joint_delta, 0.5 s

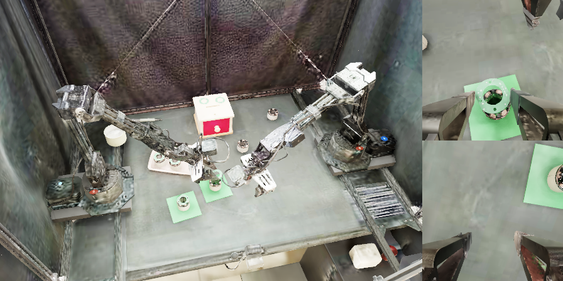R joints 18 16 9 -1 54 1, -134 -40 97, -5 17 -98, 95 30 1, 52. L joints -5 -2 50 4 -2 -4, -38 70 89, -7 -69 -72, -99 10 0, 41. Camera -703 218 1040, 65 -13 -75, -20 -98 0

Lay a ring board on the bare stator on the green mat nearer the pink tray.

R500500500500500500501 L491533510411470589488
